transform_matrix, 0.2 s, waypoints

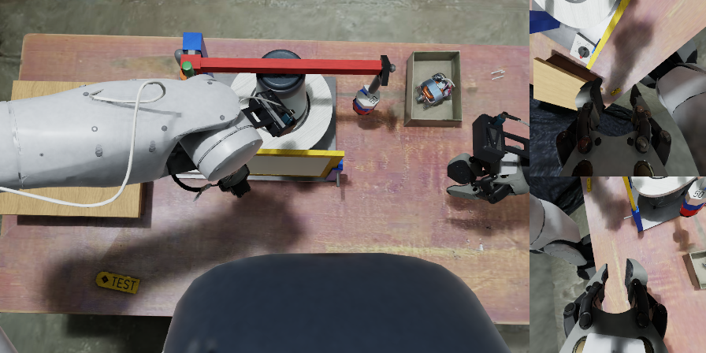R 330 -288 244, -12 76 -64, 89 -20 -41, 30. L 325 84 288, -4 -1 -100, -78 -63 3, 45. Camera 188 23 1067, 17 0 -98, 3 -100 0
right matrix: 0.436 0.892 -0.118 0.330 0.616 -0.200 0.762 -0.288 0.656 -0.405 -0.636 0.244; gripper: 0.030
left matrix: 0.625 -0.780 -0.035 0.325 -0.780 -0.625 -0.010 0.084 -0.015 0.034 -0.999 0.288; gripper: 0.045

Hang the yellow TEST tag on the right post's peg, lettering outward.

right matrix: 0.426 0.897 -0.118 0.331 0.616 -0.192 0.764 -0.288 0.662 -0.399 -0.634 0.244
left matrix: 0.746 -0.665 -0.033 0.309 -0.666 -0.746 -0.015 0.105 -0.015 0.033 -0.999 0.295; gripper: 0.046
